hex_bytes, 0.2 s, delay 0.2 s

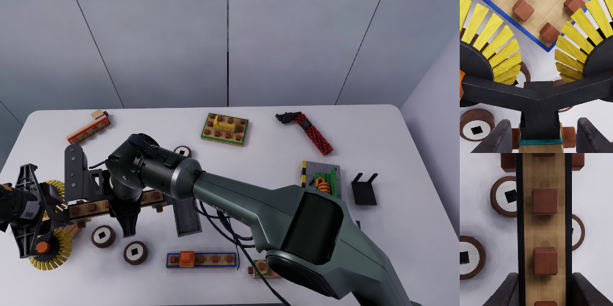R -226 555 246, -40 91 11, -23 -22 95, 31. L -346 547 217, 10 96 25, -24 -22 95, 42. Camera 704, 0 83 55, 100 0 0

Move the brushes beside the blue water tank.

79485F77380A869902FEB7C68976EC7527FF85C57B
